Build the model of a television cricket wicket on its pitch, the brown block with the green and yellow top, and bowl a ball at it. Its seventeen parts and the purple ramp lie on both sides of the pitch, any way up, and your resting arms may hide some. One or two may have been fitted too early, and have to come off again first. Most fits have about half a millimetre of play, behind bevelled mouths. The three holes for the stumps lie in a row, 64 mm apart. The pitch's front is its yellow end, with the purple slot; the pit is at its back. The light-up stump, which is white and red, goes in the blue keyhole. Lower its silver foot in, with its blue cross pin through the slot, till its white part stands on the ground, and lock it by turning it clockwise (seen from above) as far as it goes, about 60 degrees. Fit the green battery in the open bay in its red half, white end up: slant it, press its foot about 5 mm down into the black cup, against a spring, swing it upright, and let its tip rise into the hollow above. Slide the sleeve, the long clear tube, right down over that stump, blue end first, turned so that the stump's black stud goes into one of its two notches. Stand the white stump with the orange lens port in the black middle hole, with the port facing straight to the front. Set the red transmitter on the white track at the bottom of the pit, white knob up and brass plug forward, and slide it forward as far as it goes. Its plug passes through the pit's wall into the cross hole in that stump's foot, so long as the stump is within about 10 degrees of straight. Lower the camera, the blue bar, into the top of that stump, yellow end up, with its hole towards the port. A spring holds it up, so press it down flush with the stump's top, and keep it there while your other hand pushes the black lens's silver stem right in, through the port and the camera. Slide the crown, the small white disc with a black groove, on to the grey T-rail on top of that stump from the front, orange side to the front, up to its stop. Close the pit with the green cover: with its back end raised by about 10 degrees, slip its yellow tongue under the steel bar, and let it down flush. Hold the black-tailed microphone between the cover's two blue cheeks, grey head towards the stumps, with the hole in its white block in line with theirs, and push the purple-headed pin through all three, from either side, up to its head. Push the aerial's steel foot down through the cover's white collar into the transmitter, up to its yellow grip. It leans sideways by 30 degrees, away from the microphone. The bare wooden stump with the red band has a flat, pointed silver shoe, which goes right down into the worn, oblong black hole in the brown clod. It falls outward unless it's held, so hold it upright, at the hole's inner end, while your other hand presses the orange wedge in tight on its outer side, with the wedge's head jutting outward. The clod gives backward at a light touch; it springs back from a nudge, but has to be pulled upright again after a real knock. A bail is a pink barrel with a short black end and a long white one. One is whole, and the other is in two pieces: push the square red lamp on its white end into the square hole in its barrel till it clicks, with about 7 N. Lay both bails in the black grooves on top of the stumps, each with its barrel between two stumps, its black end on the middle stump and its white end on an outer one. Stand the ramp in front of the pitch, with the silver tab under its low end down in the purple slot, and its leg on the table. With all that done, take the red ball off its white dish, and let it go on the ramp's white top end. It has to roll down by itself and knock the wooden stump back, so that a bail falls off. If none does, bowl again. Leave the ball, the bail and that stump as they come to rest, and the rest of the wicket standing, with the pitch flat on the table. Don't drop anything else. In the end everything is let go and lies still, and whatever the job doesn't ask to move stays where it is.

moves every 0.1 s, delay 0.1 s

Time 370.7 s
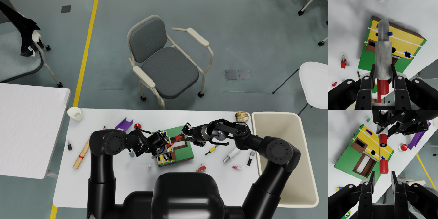C566 R520770336450585516435451558032e592682294 L496792326518597515555503417028e447683305

L503498502
L503498501
L502498501
L502498501
L502498501
L502498501
L502498501
L502498501
L502498501
L502499501
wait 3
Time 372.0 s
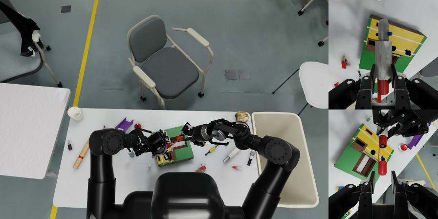C566 R520770336451585516434451558032e590681294 L496792326518597515553503415028e446684305

R497504501494503497500
R495509502488506494500
R492512504492504496500
R492513503497502498500
R494512501e482498505
